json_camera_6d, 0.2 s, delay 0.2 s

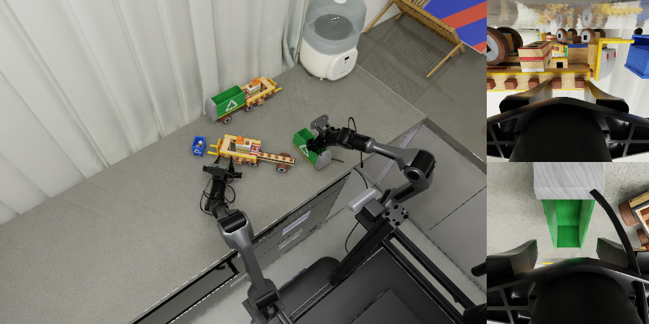R 308 -95 1437, -34 -2 94, -83 47 -29, 77. L -76 -13 1449, 22 -83 51, -98 -19 12, 44. Camera 1302, 0 -52 -85
{"right": {"position": [0.308, -0.095, 1.437], "rotation": [0.439, 0.881, 0.175, -0.832, 0.472, -0.292], "gripper": 0.077}, "left": {"position": [-0.076, -0.013, 1.449], "rotation": [0.006, 0.523, 0.853, -0.975, -0.185, 0.120], "gripper": 0.044}}

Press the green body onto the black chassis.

{"right": {"position": [0.303, -0.090, 1.456], "rotation": [0.434, 0.884, 0.172, -0.835, 0.466, -0.292], "gripper": 0.078}, "left": {"position": [-0.076, -0.013, 1.448], "rotation": [0.005, 0.523, 0.852, -0.976, -0.184, 0.118], "gripper": 0.000}}
